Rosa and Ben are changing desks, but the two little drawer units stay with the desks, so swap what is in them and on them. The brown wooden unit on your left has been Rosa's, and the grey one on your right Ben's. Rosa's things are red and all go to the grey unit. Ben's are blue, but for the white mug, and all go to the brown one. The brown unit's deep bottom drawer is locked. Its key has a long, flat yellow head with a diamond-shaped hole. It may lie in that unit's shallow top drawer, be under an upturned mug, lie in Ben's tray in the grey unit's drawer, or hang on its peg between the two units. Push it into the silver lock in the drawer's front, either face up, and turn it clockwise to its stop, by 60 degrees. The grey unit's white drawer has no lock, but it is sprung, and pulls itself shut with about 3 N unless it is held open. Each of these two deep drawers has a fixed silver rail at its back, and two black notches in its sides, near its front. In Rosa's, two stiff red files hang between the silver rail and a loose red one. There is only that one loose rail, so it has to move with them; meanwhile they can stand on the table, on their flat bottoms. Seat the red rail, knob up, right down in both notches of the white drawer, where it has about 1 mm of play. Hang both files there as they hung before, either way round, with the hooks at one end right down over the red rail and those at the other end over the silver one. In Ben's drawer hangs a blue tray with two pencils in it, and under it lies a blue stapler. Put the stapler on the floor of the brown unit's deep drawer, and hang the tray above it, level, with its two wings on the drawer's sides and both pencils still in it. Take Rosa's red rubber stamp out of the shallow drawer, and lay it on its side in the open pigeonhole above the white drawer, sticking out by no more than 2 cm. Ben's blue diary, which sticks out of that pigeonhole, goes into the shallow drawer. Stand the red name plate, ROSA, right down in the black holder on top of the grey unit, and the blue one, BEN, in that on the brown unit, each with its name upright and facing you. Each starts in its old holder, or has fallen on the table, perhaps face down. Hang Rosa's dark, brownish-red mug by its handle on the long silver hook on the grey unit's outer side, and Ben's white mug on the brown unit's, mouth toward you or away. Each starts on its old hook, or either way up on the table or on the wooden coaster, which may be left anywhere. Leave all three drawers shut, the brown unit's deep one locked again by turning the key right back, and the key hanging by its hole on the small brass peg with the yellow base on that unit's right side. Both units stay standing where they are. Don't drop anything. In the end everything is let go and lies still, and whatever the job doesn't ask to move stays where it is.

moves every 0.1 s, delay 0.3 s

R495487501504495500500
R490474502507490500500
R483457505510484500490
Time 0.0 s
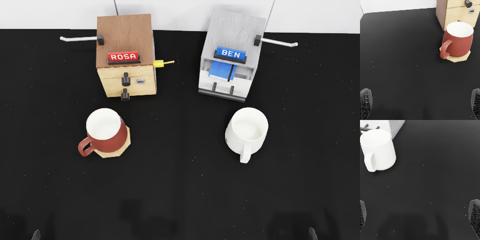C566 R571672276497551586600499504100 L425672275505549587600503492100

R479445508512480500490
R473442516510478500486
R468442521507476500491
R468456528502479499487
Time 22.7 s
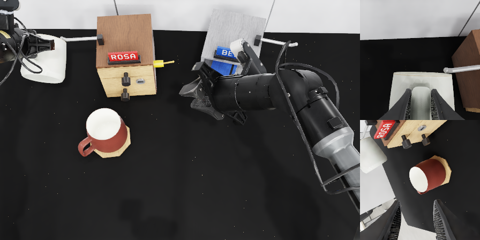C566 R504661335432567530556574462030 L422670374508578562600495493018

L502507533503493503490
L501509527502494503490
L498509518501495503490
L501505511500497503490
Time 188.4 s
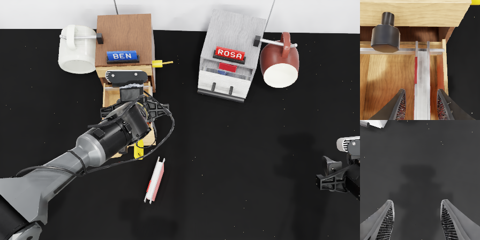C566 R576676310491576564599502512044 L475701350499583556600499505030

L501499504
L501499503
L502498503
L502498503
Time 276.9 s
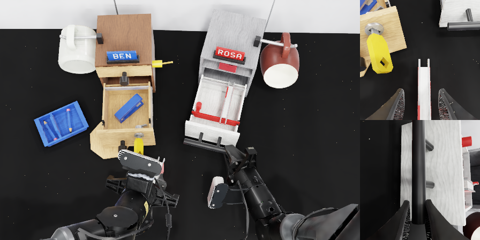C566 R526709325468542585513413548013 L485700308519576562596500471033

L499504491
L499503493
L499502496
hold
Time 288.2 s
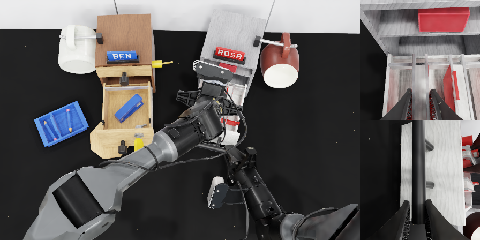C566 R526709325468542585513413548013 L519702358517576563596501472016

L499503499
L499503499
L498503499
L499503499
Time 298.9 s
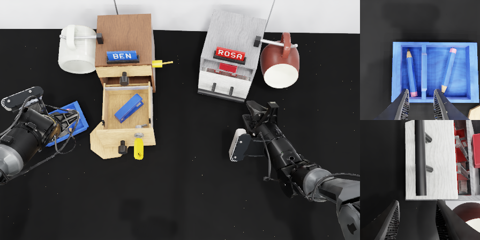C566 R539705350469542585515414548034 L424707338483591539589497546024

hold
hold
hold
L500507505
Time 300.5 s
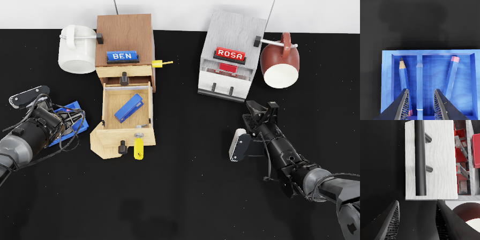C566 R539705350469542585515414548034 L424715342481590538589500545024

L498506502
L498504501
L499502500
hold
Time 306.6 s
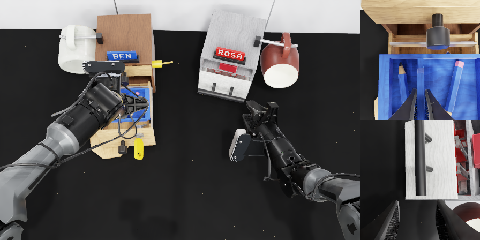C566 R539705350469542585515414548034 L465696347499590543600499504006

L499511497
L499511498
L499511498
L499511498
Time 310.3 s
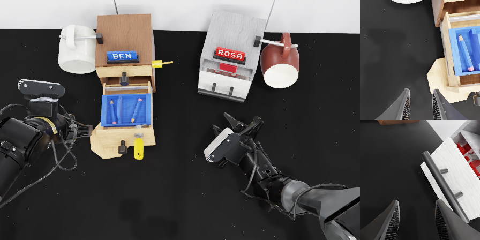C566 R523705342462540583564447556034 L439683331504586551600500492022

R485499492494505516500 L477486471509507498500
R485500493494505515500 L480489470509506498500
R483499492493506518500 L485492471509506499500
R480499491493507520500 L489495471507505499500
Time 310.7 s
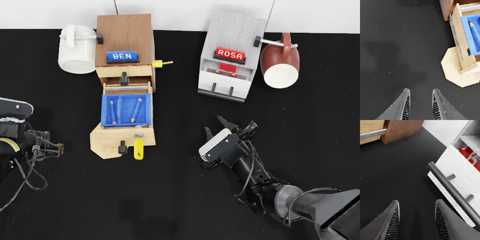C566 R518703340459537583575461554034 L429679321509582556599500485022

R477498491493508522505 L495496481505504499500
R476497492493508523505 L500495491503503499500
R476495492493508524500 L502494499503501499500
R477494492493508524500 L502494501
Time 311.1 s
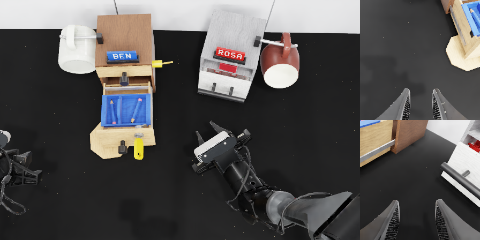C566 R513703336458536583584480551035 L423679311512578561598500480022

R476495492493507524500 L502494501
R476495492492507523500 L501493501
R476495492492507523500 L501494501
R475495491492508523500 L501495501
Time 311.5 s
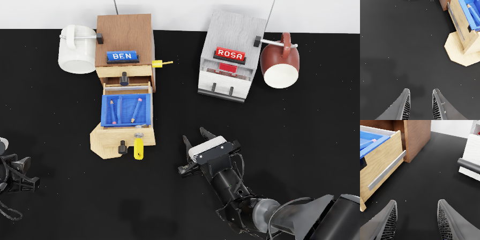C566 R506703333457533584590506544039 L423679310513578562598501478022

R476496491493508523500 L500496502
R476496491493508523500 L500497502
R476496491493508523500 L500498501
R476495491492507523500 L500498501
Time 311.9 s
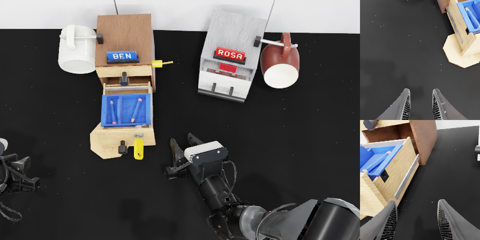C566 R500702330456530585588531535039 L423678309514577563598500478022

R476496490492507523500
R476496490492507523500
R476496490492508523500
R478496491493507522500
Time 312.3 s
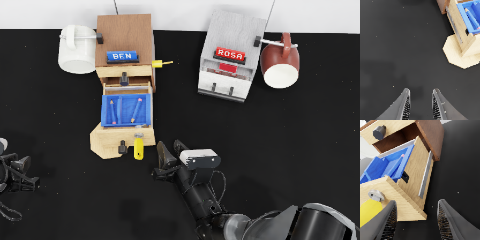C566 R493701326457527586580555524039 L423678310514576563598500478022

R484497493495506516500
R486497494496505513500
R487498495496504511500
R487498495497503510500
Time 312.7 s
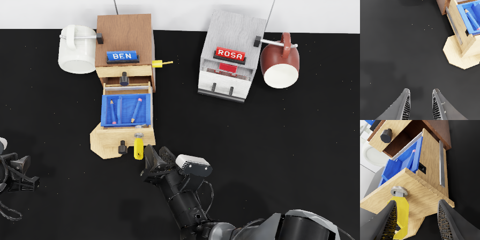C566 R486701324458524587568572513039 L423677310514576563598500478022

R488498495497503510500
R491498496498502507500
R491498496498502507500
R490498496498502507500
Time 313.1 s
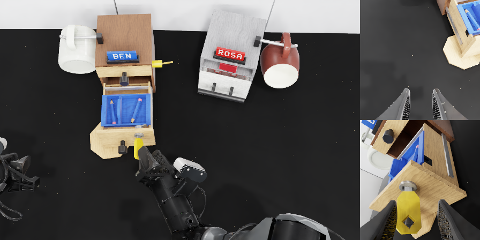C566 R483700322459523588558581506039 L423677310514576563598500478022

R489498495498502508500
R491499496498502505500
R494499498499501503500
R496499499
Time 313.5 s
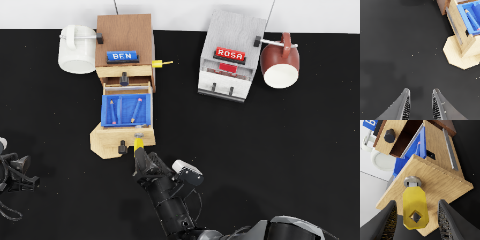C566 R481700321459521589551586502039 L423677310514576563598500478022

R496500499
R496499499
R496499499
R497499498
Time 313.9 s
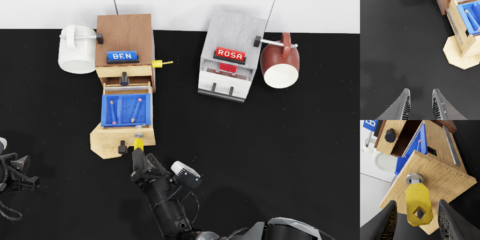C566 R480700320460521589548588501039 L423677310514576563598500478022

R498500499
hold
hold
hold
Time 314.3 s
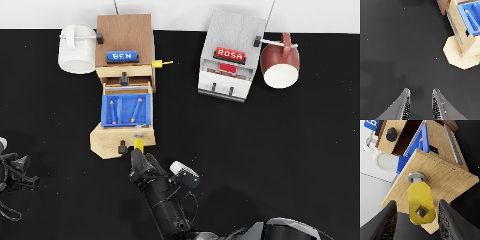C566 R479700320460521589547588501039 L423677310514576563598500478022

hold
R499503504
R497504507
R496505509501501499500
R497504508
R497503508
R498501509
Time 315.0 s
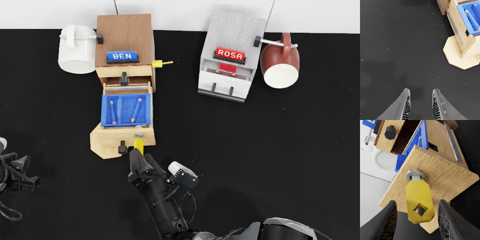C566 R478701321460521589548588501039 L423677310514576563598500478022

R497500509
R497500508
R497501507
R498501505
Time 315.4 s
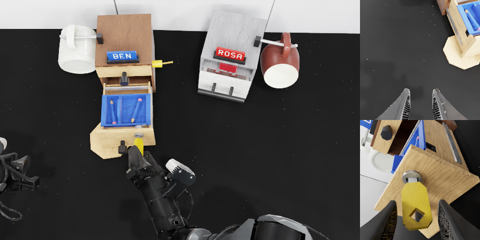C566 R477702323461521590548588500039 L423677310514576563598500478022

R498501503
R498501502
R498502501
R498502501
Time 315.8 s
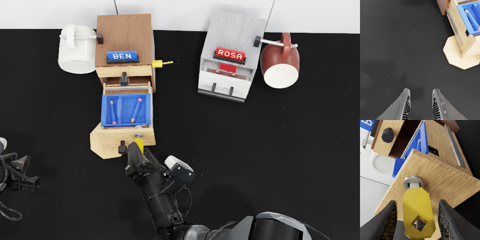C566 R477702324462520590548588501039 L423677310514576563598500478022

R499502501
R499501501499498499495
R499501500500499499495
R500500500500499499490
R500499500500500500490
R501500500500500500490
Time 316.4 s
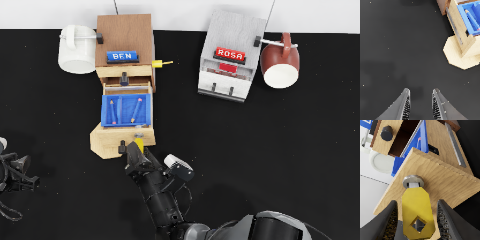C566 R476702325461521590548587501035 L423677310514576563598500478022

R502502500499500500490
R501501500499500500495
R502502500499501500495
R502502499499501500495
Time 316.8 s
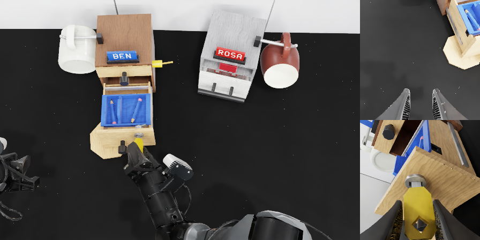C566 R476702325460520589549587502027 L423677310514576563598500478022

R502502499499500500505
R501502500
R501502500
R501502500
R501501500
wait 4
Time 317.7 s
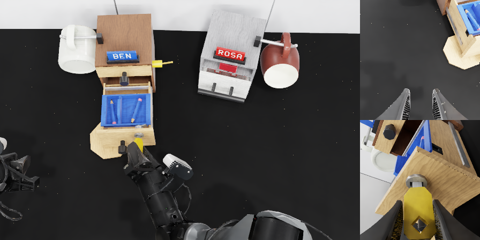C566 R476702325460520589549587502027 L423677310514576563598500478022

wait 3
R500500507
R500499514499501500500
R500498526
R499497536
R500497544
R500497549
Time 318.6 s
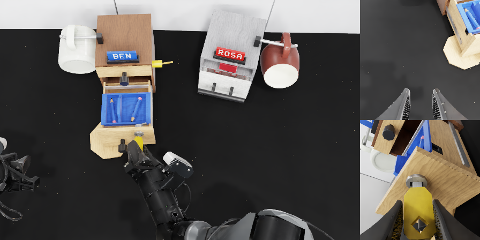C566 R476702327459521589548588501027 L423677310514576563598500478022

R500498537
R500497538503501499500
R500497540503501499500
R500498535503501499500
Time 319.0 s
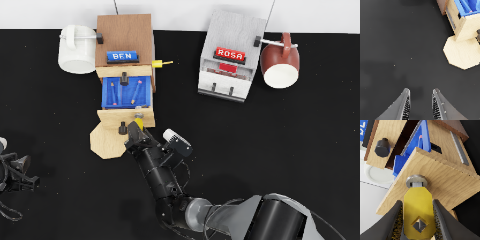C566 R475701338459523588548588499027 L423677310514576563598500478022

R501498533503501499500
R501498531
R501497529
R501497526
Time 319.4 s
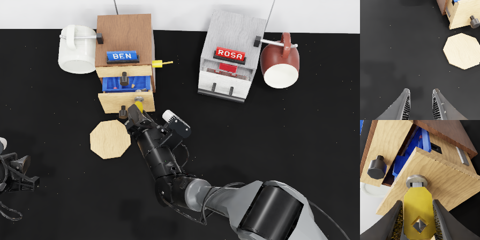C566 R475701348459523588547588499027 L423677310514576563598500478022

R501498523
R501498521
R501498516
R501498515
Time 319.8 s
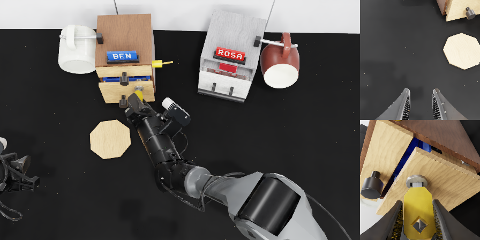C566 R474701355459523589547588499027 L423677310514576563598500478022

R502498515
R502498513
R501498510
R502498508
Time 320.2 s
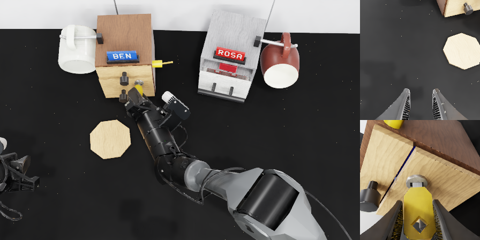C566 R474701359459523589547588499026 L423677310514576563598500478022

R502498507
R502498507
R500498506502501494500
R498498504502501488500
R499499503502501483500
R499499503501501480500
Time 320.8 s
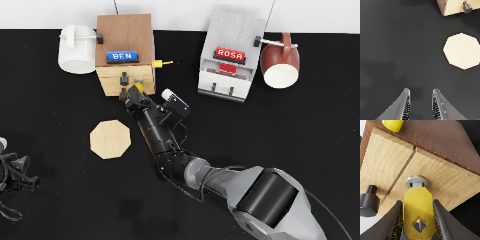C566 R474701360459523589548588500026 L423677310514576563598500478022

R500499503501501478500
R500499503500500478500
R500499502500500478500
R500499502500500477500
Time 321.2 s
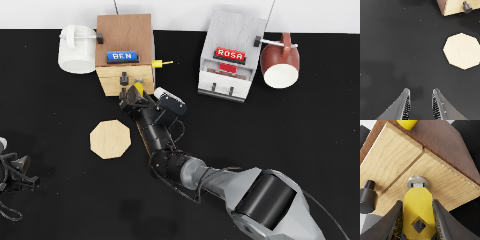C566 R474702360465528589564577501026 L423677310514576563598500478022

R500499502501501477500
R500499502501501477500
R500499502502501476500
R500499502502500476500
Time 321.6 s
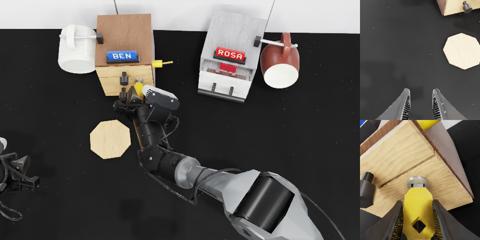C566 R475702360472536589581559501026 L423677310514576563598500478022

R500499502502500476500
R500499501502500476500
R500498501502500476500
R499498501501500476500
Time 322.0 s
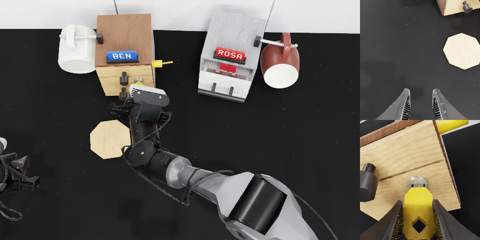C566 R475702361482541590593537501026 L423677310514576563598500478022

R499498501501500476500
R499498501501500477500
R499498501501499480500
R499498501501499483500
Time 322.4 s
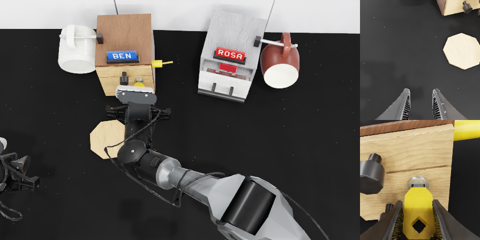C566 R475702361493543590599512502026 L423677310514576563598500478022

R499498501501499489500
R498499501500499493500
R498499501500499495500
R498499501500500496500
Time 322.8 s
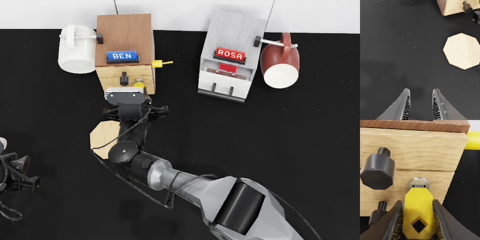C566 R475701361501542591600494502026 L423677310514576563598500478022

R498499501500500496500
R498499501500500496500
R498499501
R498499501
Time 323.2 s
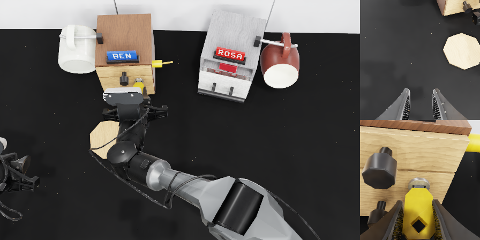C566 R475701361502541591600491502026 L423677310514576563598500478022

R498500501
hold
hold
hold
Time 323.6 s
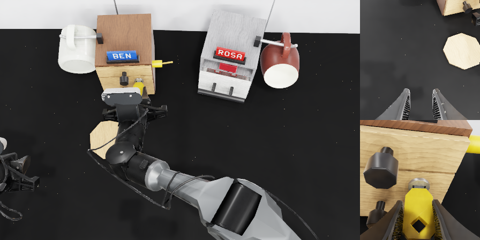C566 R475701361503541591599489502026 L423677310514576563598500478022

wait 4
R500500502500500504500
R501500502500500509500
R500500497500499511500
R498500492500499512500
R498500484500499509500
R498501476499500507500
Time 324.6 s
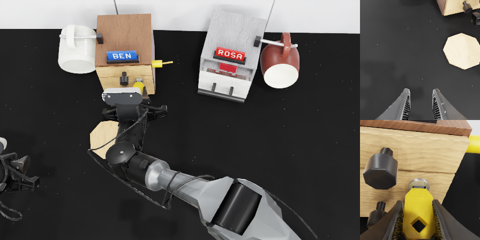C566 R475701361502541591600492502026 L423677310514576563598500478022

R504497474498501510500
R510493474497503514500
R519487483496505519500
R523478493497506523500
